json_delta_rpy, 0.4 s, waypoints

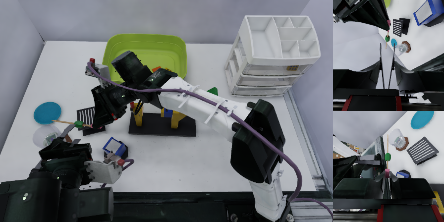R 249 189 188, -21 87 -44, 74 -15 -66, 13. L 152 246 230, 84 15 -53, -52 -8 -85, 46. Camera -3 6 704, 49 -3 -87, -1 -100 3

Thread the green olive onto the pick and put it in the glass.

{"right": {"position": {"x": -10.9, "y": -52.6, "z": -4.7}, "rotation": {"roll": 0.4, "pitch": -0.3, "yaw": 0.0}, "grip": 0.00}, "left": {"position": {"x": 20.2, "y": -6.1, "z": 31.0}, "rotation": {"roll": -0.6, "pitch": -0.1, "yaw": 0.0}, "grip": 0.48}}
